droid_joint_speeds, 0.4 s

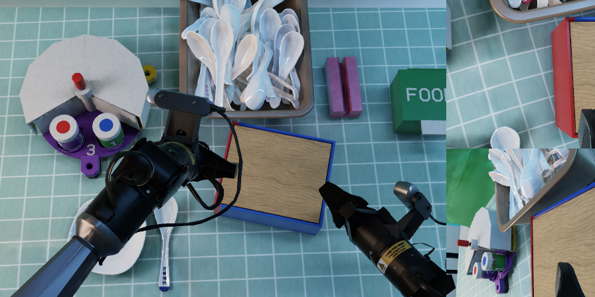R joints 25 73 -17 -14 -29 79, 289 -132 148, 77 50 -40, -12 -50 -86, 29. L joints -37 92 -79 6 54 -25, 339 75 196, 40 -19 -90, -26 -96 9, 0. Camera 53 40 1034, 33 0 -94, -1 -100 0

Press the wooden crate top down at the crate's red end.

[0.00, 0.00, 0.00, 0.00, 0.00, 0.00, 0.70, -0.11, 0.60, -0.36, 0.04, 0.03, -0.19, 1.00]
